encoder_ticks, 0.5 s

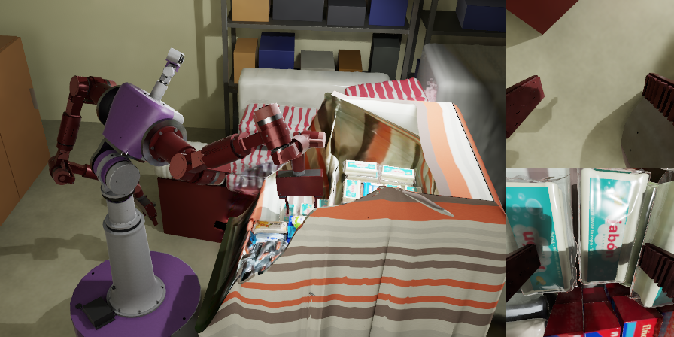R joints 99 40 -67 -111 112 66 -9, 466 -509 -76, 8 -8 -99, 70 -70 11, 92. L joints 74 89 -77 -82 10 45 -17, 304 398 -616, 24 0 -97, -2 -100 0, 92. Base. Head -43 35. Camera -644 -1592 1156, 52 64 -56, 78 -63 0
3178,2506,1288,785,3324,2795,1951,92,2888,3064,1168,1114,2162,2563,1859,92,0,0,2048,1560,2445

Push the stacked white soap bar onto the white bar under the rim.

3205,2512,1286,782,3341,2809,1948,92,2888,3064,1168,1114,2162,2563,1859,92,0,0,2048,1561,2445
